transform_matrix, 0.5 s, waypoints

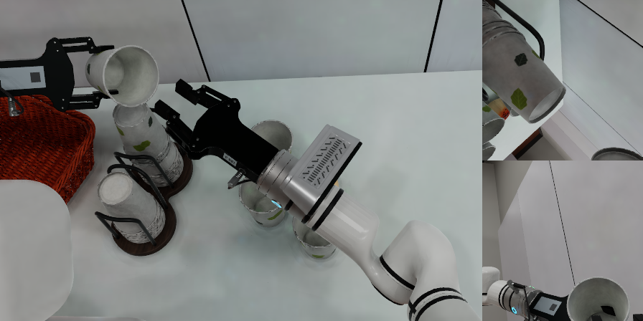R 369 -13 287, 52 81 27, 85 -50 -16, 32. L 421 90 281, 30 -89 -35, 72 -2 69, 50. Camera 5 -195 806, 47 16 -87, 7 -99 -15
right matrix: -0.004 0.853 0.522 0.369 -0.319 -0.496 0.808 -0.013 0.948 -0.164 0.274 0.287; gripper: 0.032
left matrix: 0.620 0.723 0.304 0.421 0.462 -0.024 -0.887 0.090 -0.634 0.691 -0.349 0.281; gripper: 0.050

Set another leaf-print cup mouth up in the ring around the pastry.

right matrix: -0.031 0.851 0.525 0.408 -0.421 -0.487 0.765 0.006 0.907 -0.197 0.373 0.314; gripper: 0.033
left matrix: 0.589 0.747 0.308 0.422 0.463 0.001 -0.886 0.091 -0.662 0.665 -0.346 0.282; gripper: 0.007
